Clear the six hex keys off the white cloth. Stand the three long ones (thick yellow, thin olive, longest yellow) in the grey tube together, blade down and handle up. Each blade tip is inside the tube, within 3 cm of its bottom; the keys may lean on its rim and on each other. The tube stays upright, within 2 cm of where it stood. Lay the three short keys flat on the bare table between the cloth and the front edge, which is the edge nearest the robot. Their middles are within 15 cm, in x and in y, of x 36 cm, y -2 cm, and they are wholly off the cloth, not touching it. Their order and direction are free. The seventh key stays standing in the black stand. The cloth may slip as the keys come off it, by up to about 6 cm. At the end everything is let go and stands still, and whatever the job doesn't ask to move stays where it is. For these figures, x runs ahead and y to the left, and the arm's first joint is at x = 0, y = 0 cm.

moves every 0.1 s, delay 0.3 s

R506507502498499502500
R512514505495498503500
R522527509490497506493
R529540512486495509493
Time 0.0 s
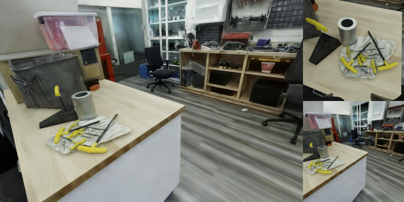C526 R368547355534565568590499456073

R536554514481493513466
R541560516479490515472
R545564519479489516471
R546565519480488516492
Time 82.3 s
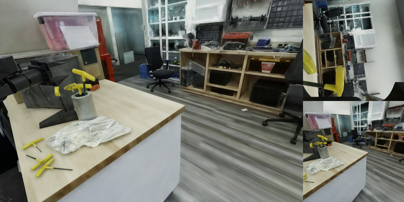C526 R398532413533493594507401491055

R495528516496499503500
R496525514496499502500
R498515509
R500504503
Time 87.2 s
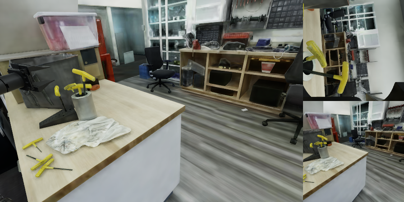C526 R389533400532498595509401494055

hold
hold
hold
hold
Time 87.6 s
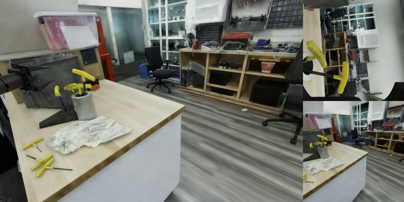C526 R389533400532498595509401494055

done
